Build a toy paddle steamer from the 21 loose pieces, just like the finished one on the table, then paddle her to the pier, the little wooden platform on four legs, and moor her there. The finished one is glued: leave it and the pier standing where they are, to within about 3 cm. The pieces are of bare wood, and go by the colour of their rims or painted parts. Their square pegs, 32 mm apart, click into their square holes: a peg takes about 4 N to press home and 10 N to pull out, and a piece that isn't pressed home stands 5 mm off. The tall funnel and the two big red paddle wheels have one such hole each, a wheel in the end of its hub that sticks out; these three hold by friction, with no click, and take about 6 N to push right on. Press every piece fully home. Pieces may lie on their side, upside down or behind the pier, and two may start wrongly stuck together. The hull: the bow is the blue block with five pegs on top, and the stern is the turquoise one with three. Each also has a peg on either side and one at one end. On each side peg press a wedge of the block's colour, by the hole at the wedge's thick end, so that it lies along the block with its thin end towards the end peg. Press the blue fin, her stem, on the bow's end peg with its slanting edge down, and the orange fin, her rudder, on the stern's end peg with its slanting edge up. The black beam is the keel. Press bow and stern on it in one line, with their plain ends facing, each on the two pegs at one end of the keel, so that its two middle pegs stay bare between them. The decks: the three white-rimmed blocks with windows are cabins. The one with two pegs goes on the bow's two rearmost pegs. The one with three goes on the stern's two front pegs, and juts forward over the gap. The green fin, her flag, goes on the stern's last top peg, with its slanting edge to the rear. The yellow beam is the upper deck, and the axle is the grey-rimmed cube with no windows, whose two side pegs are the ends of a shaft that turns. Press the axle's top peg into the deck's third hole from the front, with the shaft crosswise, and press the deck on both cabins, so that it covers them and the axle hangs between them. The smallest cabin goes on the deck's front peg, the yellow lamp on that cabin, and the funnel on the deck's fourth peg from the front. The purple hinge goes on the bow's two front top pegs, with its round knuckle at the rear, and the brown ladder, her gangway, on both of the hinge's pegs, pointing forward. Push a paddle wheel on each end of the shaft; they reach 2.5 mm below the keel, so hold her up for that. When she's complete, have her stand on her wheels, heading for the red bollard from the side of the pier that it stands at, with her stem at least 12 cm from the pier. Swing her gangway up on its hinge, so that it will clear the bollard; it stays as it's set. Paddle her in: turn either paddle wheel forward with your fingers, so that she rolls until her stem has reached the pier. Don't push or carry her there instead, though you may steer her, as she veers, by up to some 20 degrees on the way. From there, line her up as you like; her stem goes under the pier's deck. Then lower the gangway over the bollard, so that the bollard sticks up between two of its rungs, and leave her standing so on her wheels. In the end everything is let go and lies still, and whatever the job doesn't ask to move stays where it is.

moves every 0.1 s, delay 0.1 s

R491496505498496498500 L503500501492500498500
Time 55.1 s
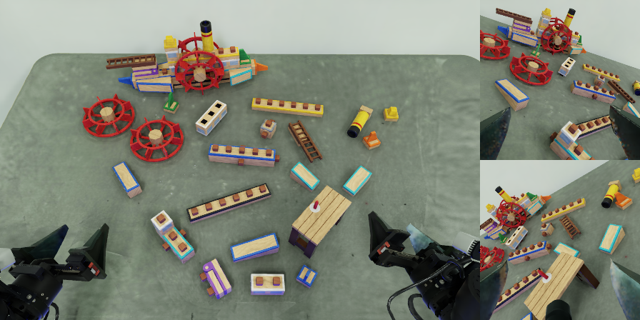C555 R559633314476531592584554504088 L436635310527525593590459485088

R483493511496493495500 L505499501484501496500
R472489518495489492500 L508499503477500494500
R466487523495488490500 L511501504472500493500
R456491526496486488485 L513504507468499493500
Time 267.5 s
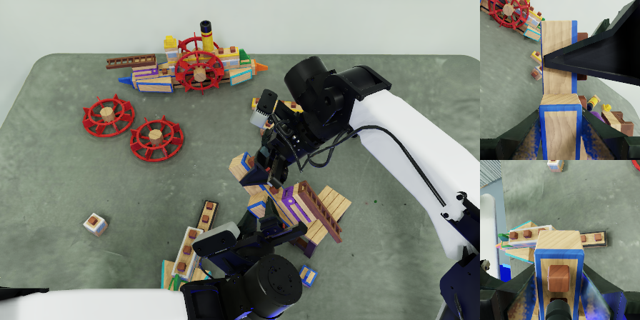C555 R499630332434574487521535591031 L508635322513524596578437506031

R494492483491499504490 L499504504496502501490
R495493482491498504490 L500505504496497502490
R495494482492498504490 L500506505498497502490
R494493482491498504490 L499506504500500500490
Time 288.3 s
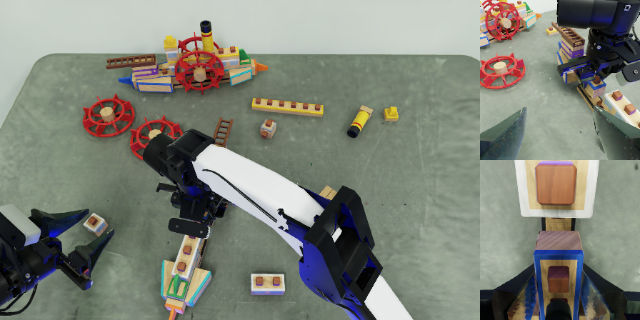C555 R479670337505599516403502522031 L440636313553541574581499442059

hold
R501502502501501500490
R502503504502502501490
R501503504
R499501504
R499500503
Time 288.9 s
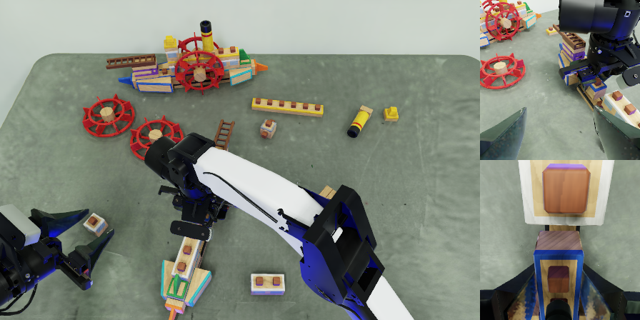C555 R480672337506598517403502522031 L440636313553541574581499442059

R499499503
R499499502
R500499502
R500499502
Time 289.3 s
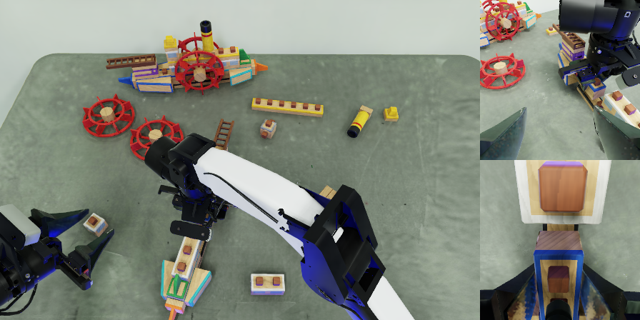C555 R480672337506598517403502522031 L440636313553541574581499442059

R500499502
R499499502
hold
hold
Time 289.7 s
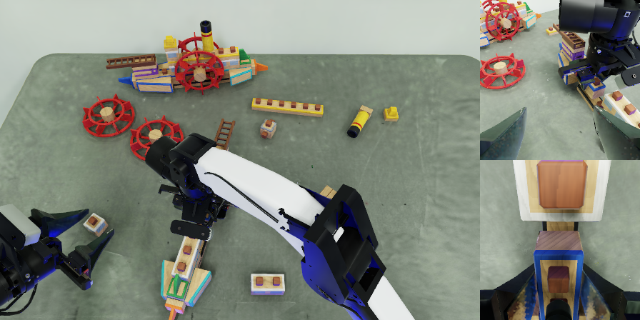C555 R479672338505598518403501523031 L440636313553541574581499442059

hold
hold
R501502500
R501503500500500499490
R501503500
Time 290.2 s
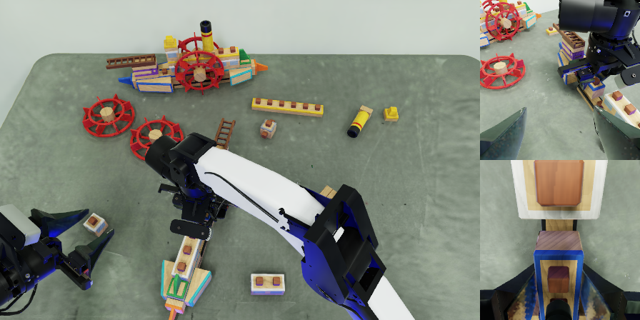C555 R480672337505598518403501523031 L440636313553541574581499442059

R500503500
R500504500
R500504500
R501508499
